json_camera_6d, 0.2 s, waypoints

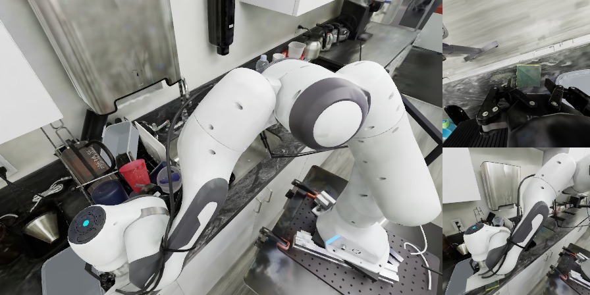R -234 372 648, 1 69 72, -88 36 -32, 87. Camera 782, 0 -68 -73
{"arm": {"position": [-0.234, 0.372, 0.648], "rotation": [0.482, 0.630, -0.609, -0.876, 0.358, -0.324], "gripper": 0.087}}

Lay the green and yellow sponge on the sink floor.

{"arm": {"position": [-0.238, 0.372, 0.649], "rotation": [0.479, 0.637, -0.604, -0.878, 0.352, -0.325], "gripper": 0.087}}
